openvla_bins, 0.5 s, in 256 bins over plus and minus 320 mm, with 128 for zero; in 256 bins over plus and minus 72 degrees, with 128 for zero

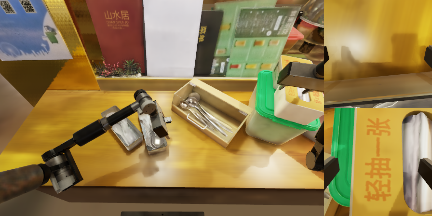R 503 -71 593, 30 20 93, 91 25 -34, 70. L 22 116 806, 35 55 76, 21 74 -64, 81. Base. Head 0 50. Camera 734, 0 -64 -77

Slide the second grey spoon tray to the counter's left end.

128 127 125 128 128 129 217 118 129 127 128 132 132 255 128 128 128 128 128
